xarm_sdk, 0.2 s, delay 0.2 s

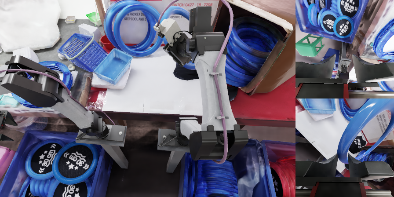R 241 -129 293, 63 41 -65, 75 -55 38, 34. L -79 500 163, -2 17 -99, 97 24 3, 60. Camera -260 -72 762, 53 8 -84, 10 -100 -3
right.set_servo_cartesian([240.6, -128.5, 293.4, 150.0, -41.1, 74.3])
right.set_gripper_position(331)
left.set_servo_cartesian([-79.1, 500.5, 163.2, 178.5, -9.6, 104.3])
left.set_gripper_position(589)

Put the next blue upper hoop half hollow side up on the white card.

right.set_servo_cartesian([226.3, -75.3, 329.5, 192.2, -65.2, 35.3])
right.set_gripper_position(0)
left.set_servo_cartesian([24.7, 506.8, 239.0, 180.6, -21.7, 82.0])
left.set_gripper_position(591)
